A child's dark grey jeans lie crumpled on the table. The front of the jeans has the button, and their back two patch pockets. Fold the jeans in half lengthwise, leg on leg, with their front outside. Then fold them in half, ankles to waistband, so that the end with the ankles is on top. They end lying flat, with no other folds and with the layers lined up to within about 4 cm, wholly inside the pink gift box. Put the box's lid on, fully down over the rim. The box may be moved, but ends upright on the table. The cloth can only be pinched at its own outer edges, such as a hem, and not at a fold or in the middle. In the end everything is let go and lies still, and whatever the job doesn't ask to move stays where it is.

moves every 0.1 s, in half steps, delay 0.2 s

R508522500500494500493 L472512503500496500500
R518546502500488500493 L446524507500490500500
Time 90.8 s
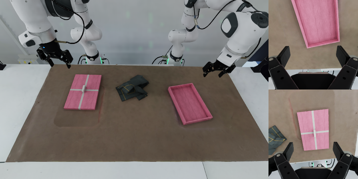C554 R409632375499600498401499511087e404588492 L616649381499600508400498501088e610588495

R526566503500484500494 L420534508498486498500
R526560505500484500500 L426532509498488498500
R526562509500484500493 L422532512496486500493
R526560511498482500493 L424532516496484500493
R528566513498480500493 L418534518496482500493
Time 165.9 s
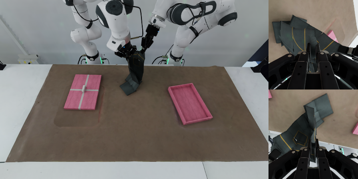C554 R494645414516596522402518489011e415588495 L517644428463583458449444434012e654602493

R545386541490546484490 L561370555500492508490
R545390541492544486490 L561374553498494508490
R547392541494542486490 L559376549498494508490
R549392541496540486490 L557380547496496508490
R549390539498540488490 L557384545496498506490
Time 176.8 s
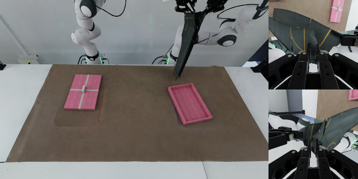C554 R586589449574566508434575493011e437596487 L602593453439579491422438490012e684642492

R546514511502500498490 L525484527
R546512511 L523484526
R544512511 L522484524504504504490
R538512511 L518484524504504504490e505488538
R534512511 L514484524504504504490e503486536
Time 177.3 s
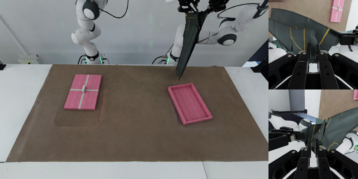C554 R590589450576565509436576492011e441599486 L605593454439578490422438491012e685642495

R528514509 L512486524
R524514508 L510484522
R522516508 L506482522
R522516510 L504482522
R520514510 L504482518
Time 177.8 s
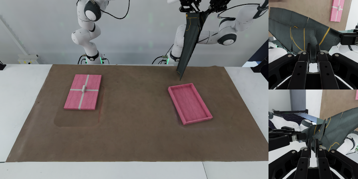C554 R592589450576564509437577492011e443600485 L606593454438578492422438491012e686643497

R516510506 L502484510
R508504500 L500488502
L496490498
R496498496 L492494498
R494498500 L492496498
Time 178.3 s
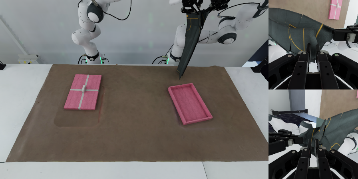C554 R596591452576564509436577493011e445602484 L608592457436577493424436492012e686642500

R494500502 L496498498
R494502504
R494502502
R496502502 L504502502
R496502502 L502502502
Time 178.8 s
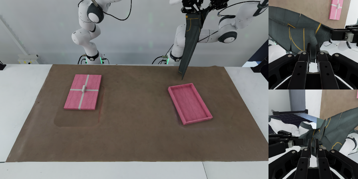C554 R595591451576564509436577493011e446602484 L606591457438578493423437491012e686640500

R496500502 L502504502
R496500502 L502504502
R496500502 L502504502
R496500500 L502504502
L502504502
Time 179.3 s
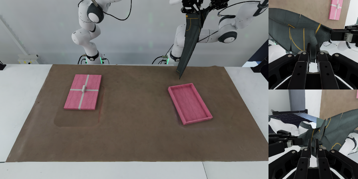C554 R595591451576564509436576493011e446602484 L606591457437578493423437491012e686640500

L502504502
L502504502
R498504502 L502504502
L502504502
hold
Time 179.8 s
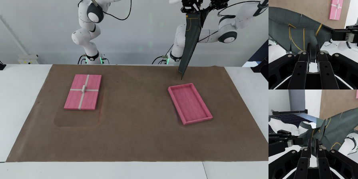C554 R595590451576565509436576493011e445602484 L607591457437578493423437491012e686640500

hold
hold
hold
L496502502
R502498498 L496502502
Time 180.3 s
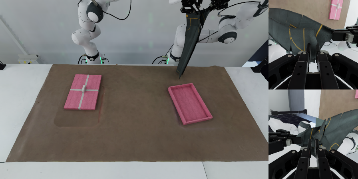C554 R595591452575565508435576493011e445601485 L607591457437577493423437491012e686641500

R502498498
hold
hold
hold
hold
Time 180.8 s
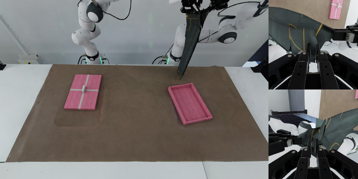C554 R595591451576565508435576493011e445601485 L607591457437578493423437492012e686641499

hold
hold
hold
hold
hold
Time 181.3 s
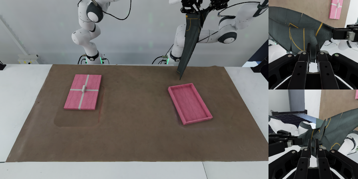C554 R595591451576565508435576493011e445601485 L607591457437578493423437492012e686641500

hold
hold
hold
hold
hold
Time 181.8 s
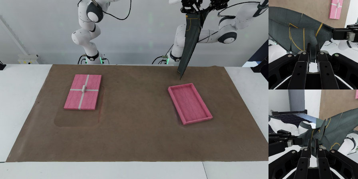C554 R595591451576565508435576493011e445601485 L607591457437578493423437492012e686641500

hold
hold
hold
hold
hold
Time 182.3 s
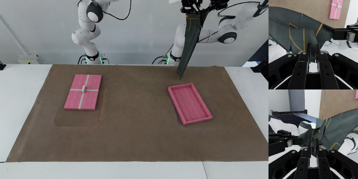C554 R595591451576565508436576493011e445601485 L607591457437577493423437491012e686641500

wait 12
L502498496
R500502502 L502498494
R500502504 L502496490
R500502506 L502496488
R500502508 L502494486e498484514
R498502510 L502494482e498482516
R496502510 L504494480
R494502510 L504494480
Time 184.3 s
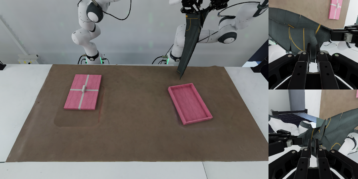C554 R595591452576565509436576493011e445601485 L606591457437577493423436491012e686641500

R492500508 L502494484
R490498506 L502494486
R490498504 L502494488
R488496504 L502494488
R488496504 L502494488
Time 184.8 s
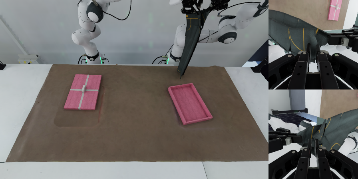C554 R596592453576564510436577494011e445601485 L607591456436577493424436490012e686641500

R490498502 L502492488
R492498502 L502492492
R494500500 L500490496
L500492500
L500496502
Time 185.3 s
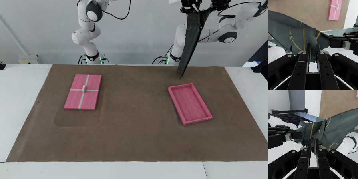C554 R595591454576565509436576493011e444600485 L607591454437577493423436491012e686640501

L502500504
L502504504
L504504506
L502506506
L502504506
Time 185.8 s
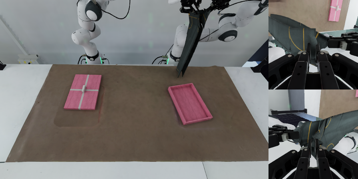C554 R594592453576565509435576493011e443600486 L607590453437578492423437491012e685638502

L502504506
L500502506
L500502504
hold
hold
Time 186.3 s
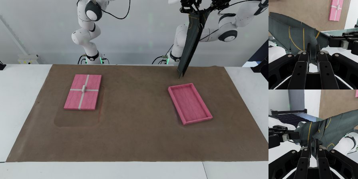C554 R594592453576565508435576493011e443600486 L607590454438578493423437491012e685638502

hold
hold
hold
hold
hold
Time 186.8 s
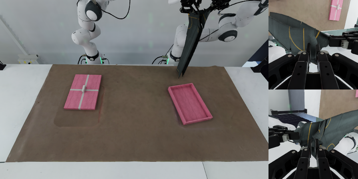C554 R594592453576565508436576493011e443600486 L607590454438578493423437491012e685638502

hold
hold
L496502502
L496502502
L496502502
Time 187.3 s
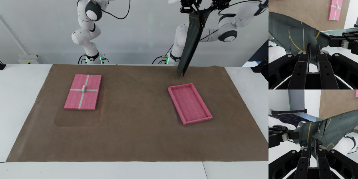C554 R594592453576565508436576493011e443600486 L607590454437577493423437491012e685638502

hold
hold
hold
hold
hold
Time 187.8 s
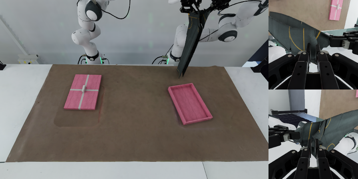C554 R594591453576565508436576493011e443600486 L607590454437578493423437491012e685638502

hold
hold
hold
hold
hold
hold
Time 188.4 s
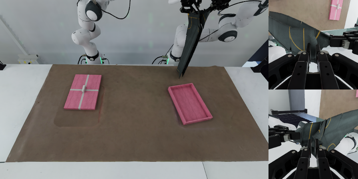C554 R595591453576565509436576493011e443600486 L607590454437578493423437492012e685638501

hold
hold
hold
hold
hold
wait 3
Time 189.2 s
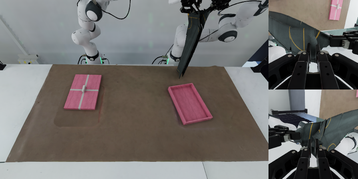C554 R595591453576565509436576493011e444600486 L607590454437578493423437492012e685639501

hold
hold
hold
hold
hold
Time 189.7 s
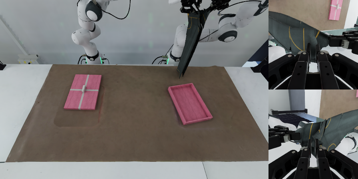C554 R595591453576565509436576493011e444600485 L607590454437577493423437491012e685639501

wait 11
R500500500504494500490 L502502498
R500498502508490500490
R500498500512484500490 L502504498
R504496498514482500490 L500504498
R506496496516480498490 L500504498e502496518
R508494496518480498490 L500504498e502494520
R510492496520480496490 L500506498
